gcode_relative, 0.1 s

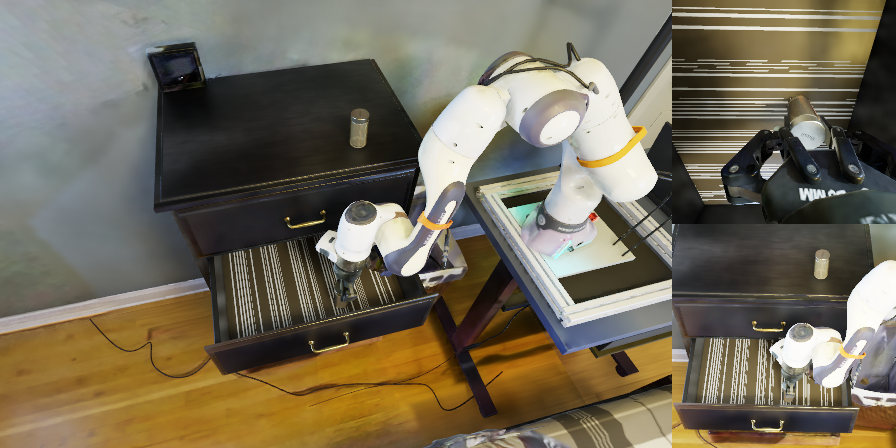R 622 3 -335, 9 0 -100, -1 100 0, 45. Camera 785 508 658, -16 -59 -79, -97 24 2

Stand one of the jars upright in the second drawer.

G91 G1 X-0.8 Y0.3 Z-0.1 A0.0 B0.0 C0.0 S73.8
